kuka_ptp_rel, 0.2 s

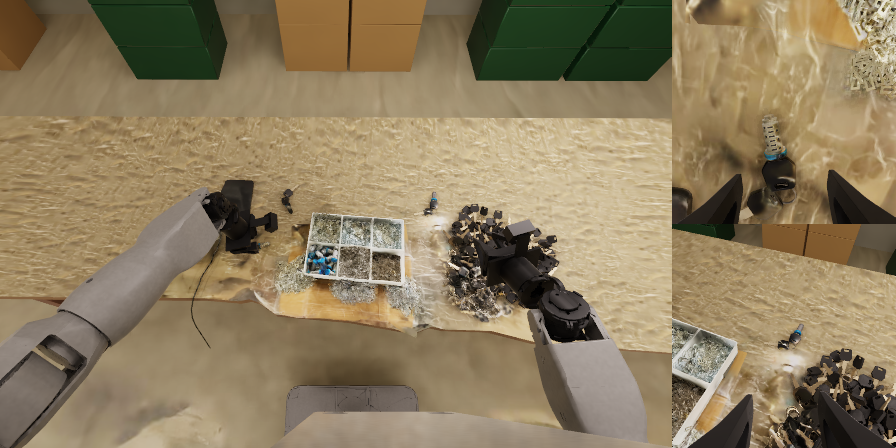R joints 29 -16 -4 120 -6 -29 13, 447 -260 238, 85 21 -48, 27 -96 6, 39. L joints 21 43 -45 -76 -17 20 61, 528 286 48, 3 -24 -97, -99 -13 0, 52. Torso joints -96. Base. Head 0 63. Camera 158 58 884, 45 0 -89, 0 -100 0

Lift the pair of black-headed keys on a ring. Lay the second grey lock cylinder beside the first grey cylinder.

R: PTP_REL {A1 -0.51, A2 -2.76, A3 -0.16, A4 -1.55, A5 -0.08, A6 -0.03, A7 2.46}
R: GRIP(39.1)
L: PTP_REL {A1 0.13, A2 0.64, A3 0.23, A4 -2.60, A5 0.03, A6 1.08, A7 0.94}
L: GRIP(54.0)
